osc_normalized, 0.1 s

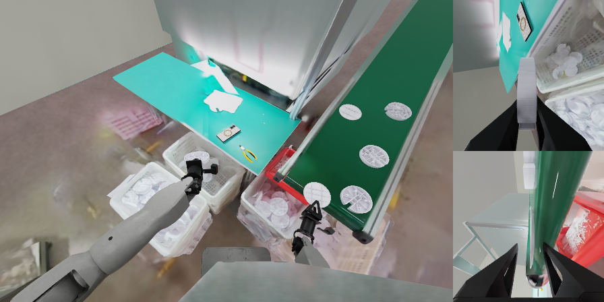R 359 -373 0, 86 -50 11, 9 -8 -99, 45. L 541 216 109, 82 7 -56, -56 -4 -83, 22. Base. Camera 159 62 816, 53 1 -85, 0 -100 -1

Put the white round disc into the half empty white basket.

[-0.002, 0.001, -0.005, 0.000, 0.000, 0.000, -0.02, 0.000, 0.000, 0.000, 0.000, 0.000, 0.000, 1.00, 0.000, 0.000, 0.000]
